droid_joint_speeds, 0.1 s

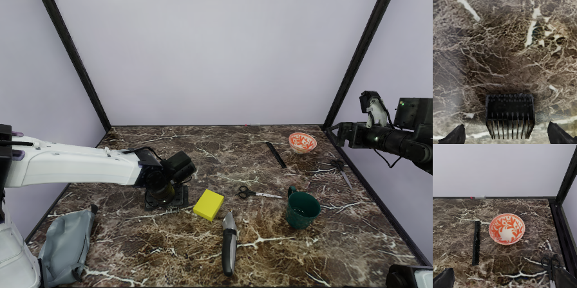R joints 0 65 48 -9 -10 0, 377 -391 235, 89 12 -44, 9 -99 -8, 91. L joints -50 104 66 -42 -16 -55, 261 156 32, 30 4 -95, 11 -99 -1, 76. Camera -88 1 581, 76 0 -65, 0 -100 -1

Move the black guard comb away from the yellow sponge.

[0.00, 0.00, 0.00, 0.00, 0.00, 0.00, 0.00, 0.01, 0.03, -0.05, 0.08, 0.01, 0.02, 0.16]
